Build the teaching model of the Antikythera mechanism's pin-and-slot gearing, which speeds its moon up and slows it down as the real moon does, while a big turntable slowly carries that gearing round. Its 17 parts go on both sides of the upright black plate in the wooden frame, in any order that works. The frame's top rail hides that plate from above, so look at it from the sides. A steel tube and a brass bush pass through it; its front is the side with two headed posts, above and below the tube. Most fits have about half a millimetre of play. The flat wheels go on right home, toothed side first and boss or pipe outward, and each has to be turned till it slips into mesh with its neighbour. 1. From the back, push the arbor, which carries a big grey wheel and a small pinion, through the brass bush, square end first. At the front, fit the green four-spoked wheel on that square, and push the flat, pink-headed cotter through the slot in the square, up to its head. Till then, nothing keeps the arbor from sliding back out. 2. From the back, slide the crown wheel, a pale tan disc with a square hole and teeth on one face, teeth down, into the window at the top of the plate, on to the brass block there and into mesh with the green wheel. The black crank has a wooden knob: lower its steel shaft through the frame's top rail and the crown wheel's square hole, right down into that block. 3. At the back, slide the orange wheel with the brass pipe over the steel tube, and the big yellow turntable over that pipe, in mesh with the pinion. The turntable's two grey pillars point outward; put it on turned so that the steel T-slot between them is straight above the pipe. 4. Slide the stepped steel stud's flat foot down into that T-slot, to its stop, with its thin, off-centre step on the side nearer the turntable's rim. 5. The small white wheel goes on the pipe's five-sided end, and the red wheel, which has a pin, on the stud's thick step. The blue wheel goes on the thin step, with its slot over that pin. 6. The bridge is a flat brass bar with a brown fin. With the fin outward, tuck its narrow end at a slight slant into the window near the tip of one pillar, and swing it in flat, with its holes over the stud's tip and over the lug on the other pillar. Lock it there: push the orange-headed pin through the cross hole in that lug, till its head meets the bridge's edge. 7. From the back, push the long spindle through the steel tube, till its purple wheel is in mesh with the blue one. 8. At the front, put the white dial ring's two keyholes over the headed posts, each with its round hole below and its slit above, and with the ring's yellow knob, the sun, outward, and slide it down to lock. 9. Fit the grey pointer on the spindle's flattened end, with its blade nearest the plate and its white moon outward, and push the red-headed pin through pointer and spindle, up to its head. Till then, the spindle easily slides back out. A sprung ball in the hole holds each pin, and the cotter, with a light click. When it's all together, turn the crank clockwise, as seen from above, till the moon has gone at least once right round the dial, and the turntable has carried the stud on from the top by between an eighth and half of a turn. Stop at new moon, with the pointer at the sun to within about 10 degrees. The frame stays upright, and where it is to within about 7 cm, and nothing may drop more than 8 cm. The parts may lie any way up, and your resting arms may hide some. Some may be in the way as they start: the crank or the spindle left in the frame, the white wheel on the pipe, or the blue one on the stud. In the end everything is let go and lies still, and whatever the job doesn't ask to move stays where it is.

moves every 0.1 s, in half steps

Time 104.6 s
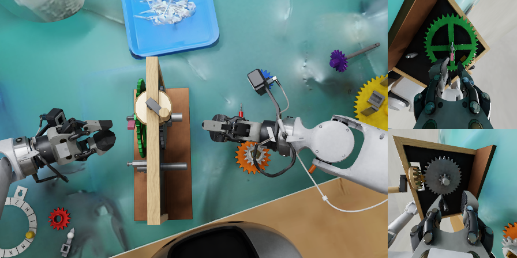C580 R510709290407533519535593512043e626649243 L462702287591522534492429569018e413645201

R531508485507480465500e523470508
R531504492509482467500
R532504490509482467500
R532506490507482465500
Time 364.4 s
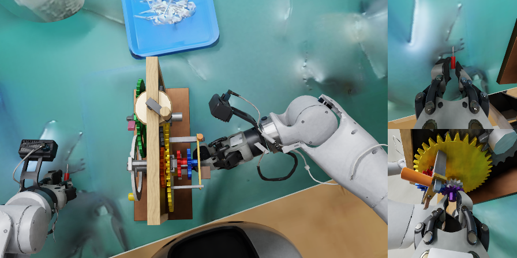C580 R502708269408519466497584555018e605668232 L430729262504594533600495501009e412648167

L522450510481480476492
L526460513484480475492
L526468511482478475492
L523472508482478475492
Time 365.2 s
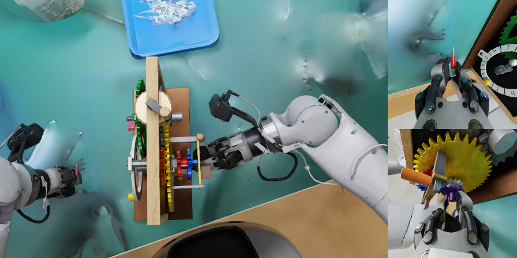C580 R502708269408519466497584555018e605668232 L441717262533594511586465537009e414651178

L523472508482478475492e482482528
L518476503479480478492
L522476504479478476492
L527474507480478474492
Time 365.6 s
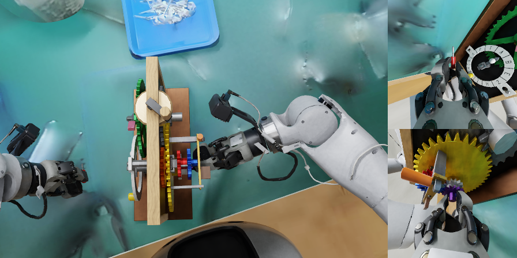C580 R502708269408519466497584555018e605668232 L445712262548588503572459555009e412649182

L525474507480478474492e489486520
L525474507482478475492e485482519
L518478503479480478492
L522478504479480476492
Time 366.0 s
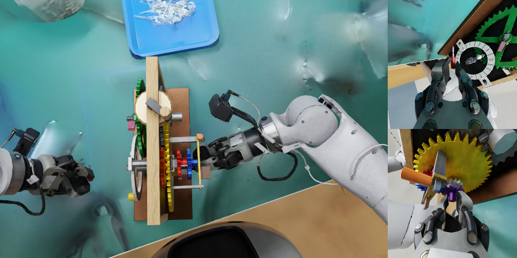C580 R502708269408519466497584555018e605668232 L450707263563578500554456572009e411647185

L528474505480478474492
L526474505480478474492e494492507
L526476505480478474492e490488506
L520478501479480478492
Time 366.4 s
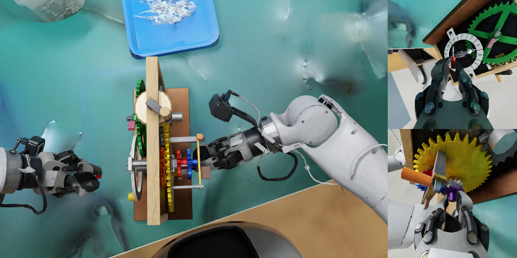C580 R502708269408519466497584555018e605668232 L456702264576564500534460585009e411647186

L522478502479480476492
L526476503480478474492
L528476503478478474492e478476498
L528476503480478474492e458452501
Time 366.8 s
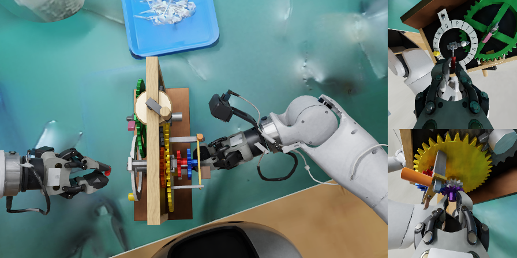C580 R502708269408519466497584555018e605668232 L462696265587549505513467594009e410647185

L525482498477480477492e460450502
L526486496478482480492
L524492496485490486492
L521498497493496494492
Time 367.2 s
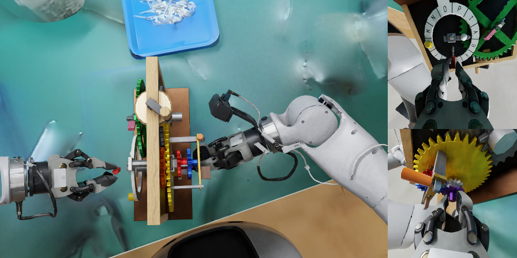C580 R502708269408519466497584555018e605668232 L466693265592539510499478598009e406641185

L518502501
L518500501499500498492e492488508
L518502501e491484510
L515504498
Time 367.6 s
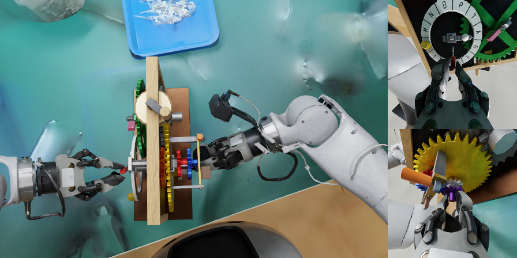C580 R502708269408519466497584555018e605668232 L470694265592537510498480598009e405639186

L515502500
L515500500
L512500501e494488507
L508498502e492486508
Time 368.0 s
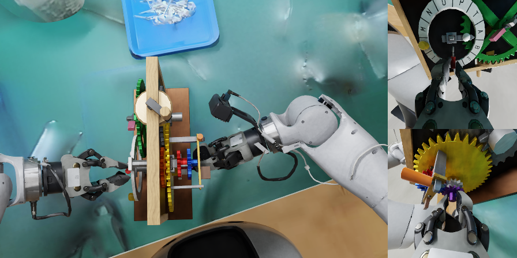C580 R502708269408519466497584555018e605668232 L472694265592537510497480598009e405639187

hold
hold
hold
hold
L498500499495502497492
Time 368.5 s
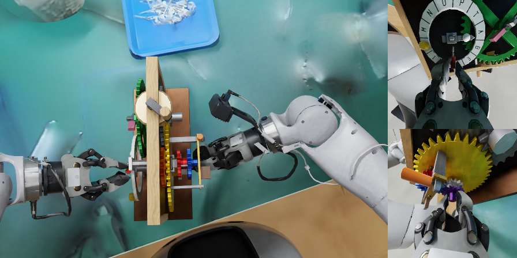C580 R502708269408519466497584555018e605668232 L472694265592537509498480598009e404638187

L496500501489504495492
L499502502492502498492
L503500503e497492512
L504506501e495488513
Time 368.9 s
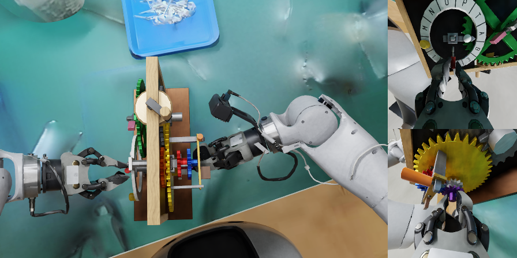C580 R502708269408519466497584555018e605668232 L472694265593536507499484599009e404638190

L499512502
L498510501
L502506501
L504506501e496488515
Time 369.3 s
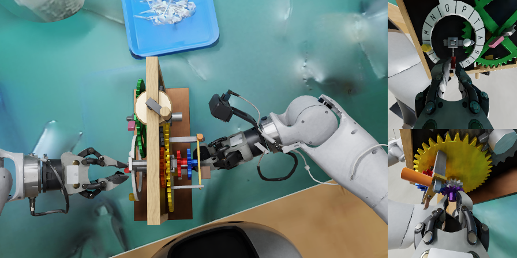C580 R502708269408519466497584555018e605668232 L471696265593536507499484599009e404636191

L504510501e495486519
L498512499
L500510500
L501510502
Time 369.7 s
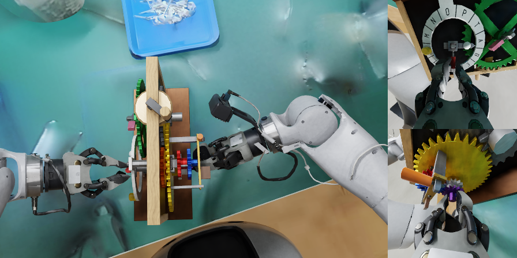C580 R502708269408519466497584555018e605668232 L471697266593536507499484599009e403635193

L501508502e499494512
Le497492512
hold
hold
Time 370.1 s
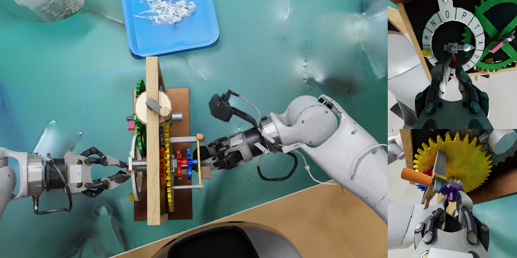C580 R502708269408519466497584555018e605668232 L472698266593536507499484599009e403634195

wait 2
L500504500
L499508502
L499512502
L499514502
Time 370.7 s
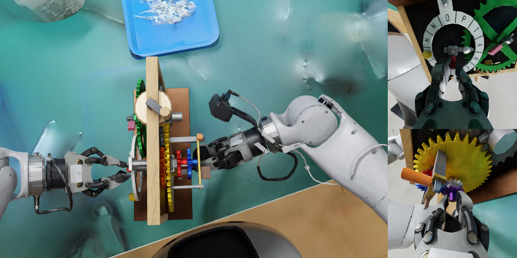C580 R502708269408519466497584555018e605668232 L471699266593536507499484599009e404634196

L499512502e502492517
L499512502e499490518
L500508500
L500506500
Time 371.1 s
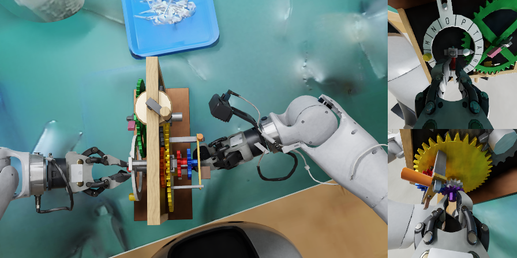C580 R502708269408519466497584555018e605668232 L471700266593535507499484599009e404633198

L500506500
L500506500
L500506500
L500506500
L500506500
L500506500
L500506500
L500506500
L500506500
L500506500
L500506500
L500508500501500504506
L500508500500500506500
L498508499500500500500
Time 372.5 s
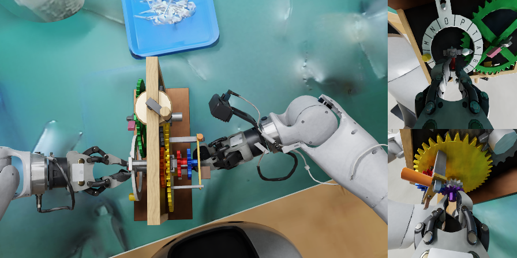C580 R502708269408519466497584555018e605668232 L472700267593536507499484599009e404633198

L495508497500502492500
L497508497499502498500
L499508498498500506500e494486507
L499508498500500506500e493486504
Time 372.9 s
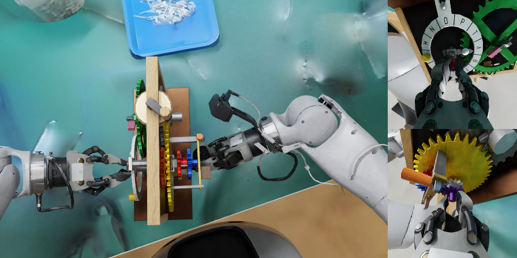C580 R502708269408519466497584555018e605668232 L472700267594534507499484599009e404633199

L497508497
L497508497
L497508497
L497508497
L497508497
L497508497
L497508497
L497508497
L497508497
L497508497
L497508497
L497508497
R498500501500500500514 L499506498499500502514
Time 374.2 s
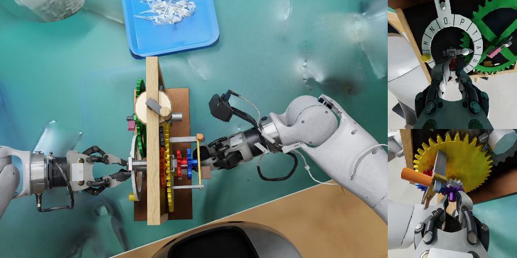C580 R502708269408519467497584555020e604668232 L472701267594535507499483599011e404632199

R499500502500500500508 L498502499500500500510
L501498498500500500506
hold
R528498505 L478492498
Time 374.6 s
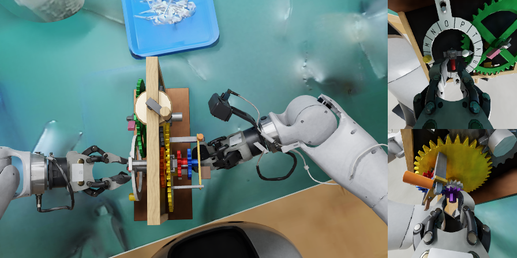C580 R502707269408519467497584555026e605668232 L471701267593535507499483599019e403632199

R553496510 L453488498
R567486522511500499500 L447494496508498500500
R564474525519500497500 L460498496516496500500
R557466527523500498500 L469500492516498500500
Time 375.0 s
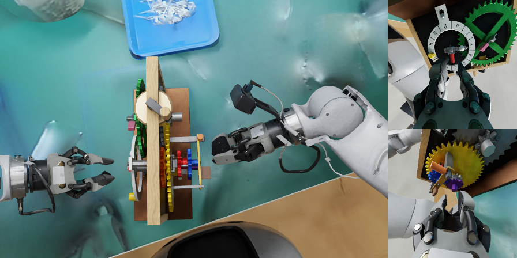C580 R513703274408521468497579562026e612664232 L462700266593535511498475597019e402630197

R546460531530498497500 L484502492522496502500
R539452533534498497500 L498504493530494504500
R524462525525498498500 L504502491520498501500
R515462521528498497500 L506500491520498501500
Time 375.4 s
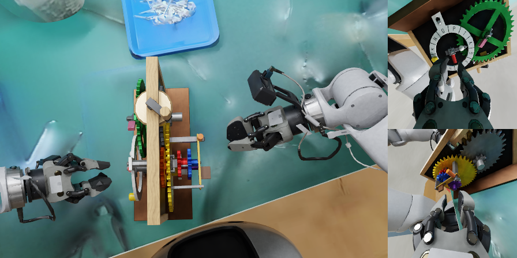C580 R519694280408529473498565576026e619660233 L461701265592535520496459591019e400630192

R508452523536498497500 L505500497531494502500
R499436529542500499508 L504502491532494502500
R491438525540498498508 L504502491532494502500
R480438522540498498505 L504500493518496501500
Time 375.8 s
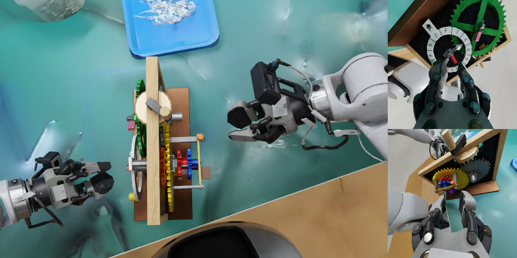C580 R518683285409537481498542591033e620659233 L462702265590531531494439579019e399630187

R473436524542498499500 L504500493
R461434517539498500500
R453438513537498499500
R463454507527498501500
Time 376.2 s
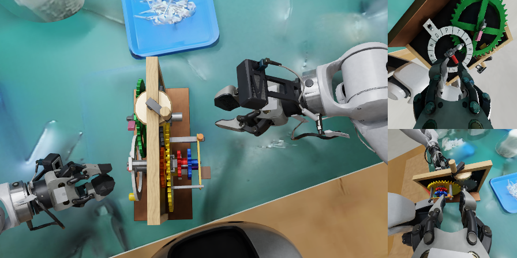C580 R511671289409541491498517598033e617661235 L462702265590531532493439579019e399630186

R460464502521498499500
R458472501519498499500
R457470499518498501500
R467476502516498500500
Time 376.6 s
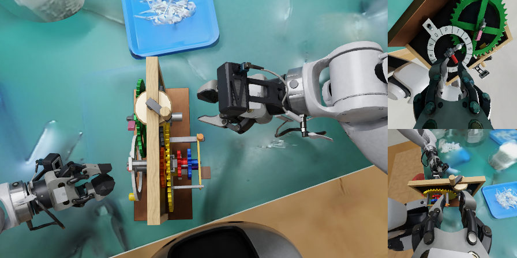C580 R504666290410543496498504600033e612663238 L462702265590531532493439579019e399630186

R476482498510498501500e495496517
R480494497506498500500e498494514
R484508498
R482508497
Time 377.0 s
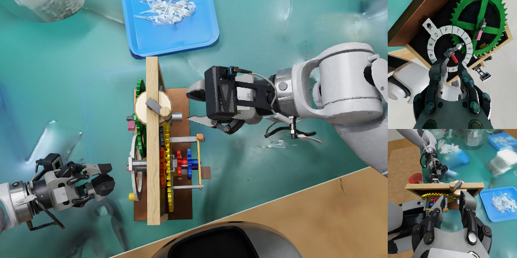C580 R500664290410543497497500600033e610663240 L462702264590531532493439579019e399630186

R484506498
R486506498
R487506501502500499500
R488506499e500496508
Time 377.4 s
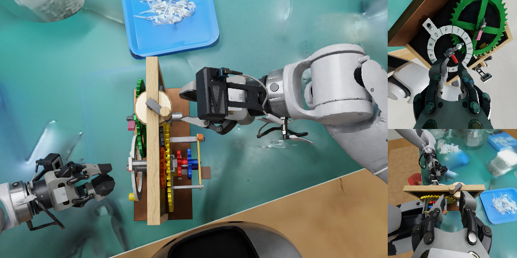C580 R497665290410543497497499600033e608664240 L462702264590531532493439579019e399630186

R490504497e504494509
R498506499
R501506502
R502504501
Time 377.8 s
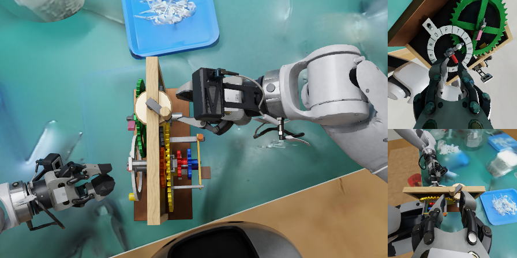C580 R496665290410543498497499600033e608663241 L462702264590530532493439579019e399630186

R500504500
R501504498
R501504498
R502504499
R502504499
R501504498
R501504498
R501504498
R501504498
R501504498
R488510499
R480514499
R476512498
R484506500
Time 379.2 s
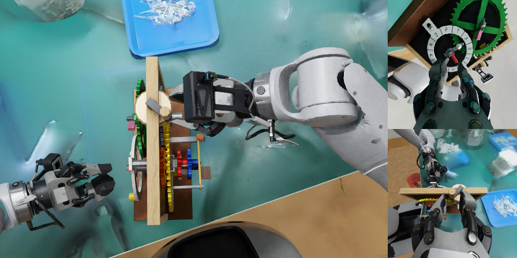C580 R493668289410543497497499600033e606664242 L462702264590530532493439579019e399630186

R485504500
R487504501
R487506501
R487506501
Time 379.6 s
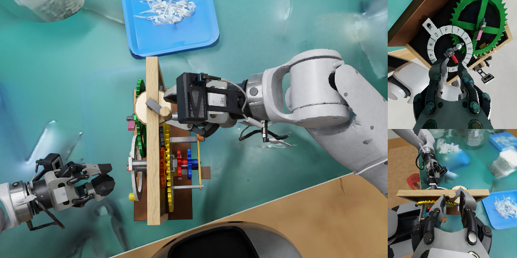C580 R490669289410543497497499600033e604665242 L462702264590530532493439579019e399630186

R487506501e498498508
R492502500e502496509
R496504501
R495504503
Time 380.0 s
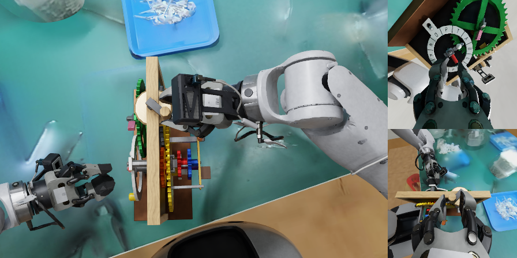C580 R489670289410543497497499600033e603665243 L462702264590530532493439579019e399630186

R496502501500500500466
R498500501500500500466
R499498502500500500479
R499498502500500500483
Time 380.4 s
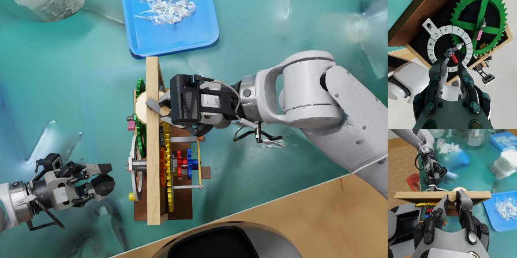C580 R488670289410543497496499600017e603665243 L462702264590530532493439579019e399630186

R499498502500500500483
R499498502500500500483
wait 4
R493500494
R488500489
R475500483
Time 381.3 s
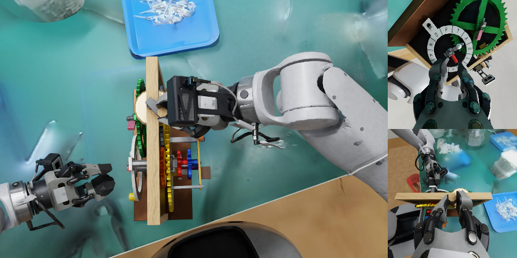C580 R487670288410543497496499600017e602665243 L462702264590530532493439579019e399630186

R465500483
R459500491
R459500500
R462500511
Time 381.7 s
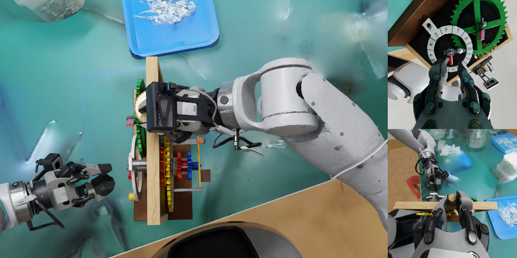C580 R479670286410543497496499600017e596666244 L462702264590530532493439579019e399630186

R464500519
R470500529
R474500535
R485500540
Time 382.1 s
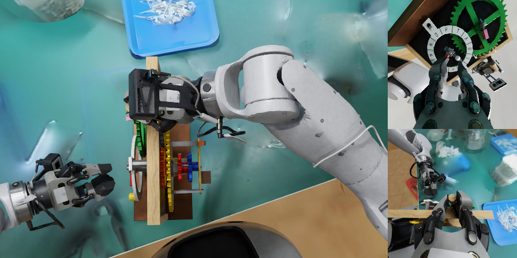C580 R473670292410543497496499600017e590666248 L462702264590530532493439579019e399630186

R493500544
R503500544
R511500544
R523500539
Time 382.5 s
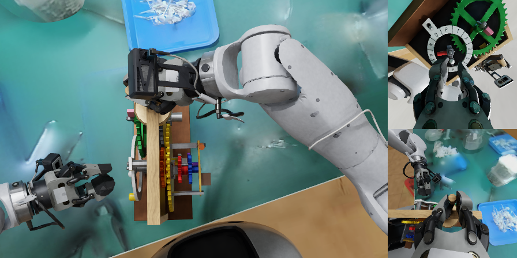C580 R474670299410543497496499600017e588664252 L462702264590530532493439579019e399630186

R530500537
R538500529
R542500521
R545500510
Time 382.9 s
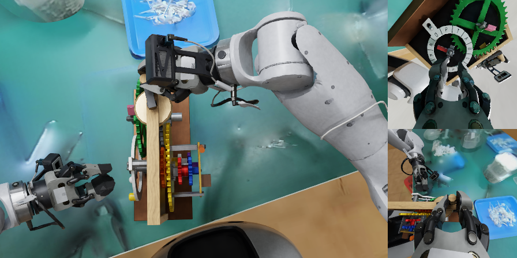C580 R480670303410543497496499600017e592662253 L462702264590530532493439579019e399630186

R545502501e550490497
R542502490e554490491
R540502482
R534502472
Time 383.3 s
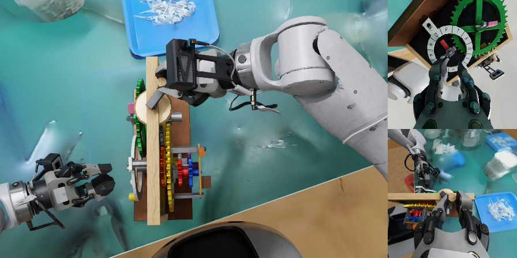C580 R488669301410543497496499600017e600661251 L462702264590530532493439579019e399630186

R528502466
R516504461
R509502459
R497502456
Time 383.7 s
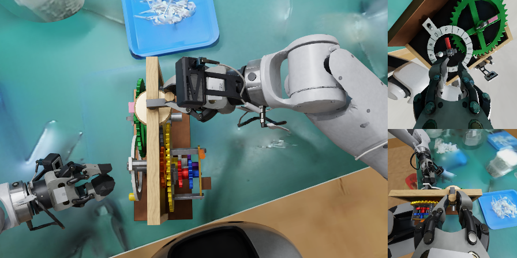C580 R490670294410544498497499600017e605662247 L462702264590530532493439579019e399630186

R489502456
R478502459
R467502460
R459502468
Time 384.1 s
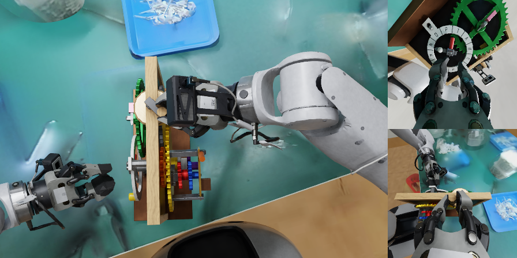C580 R486669288410543498497499600017e603663245 L462702264590530532493439579019e399630186

R456502480
R460502496
R459502506
R462502517
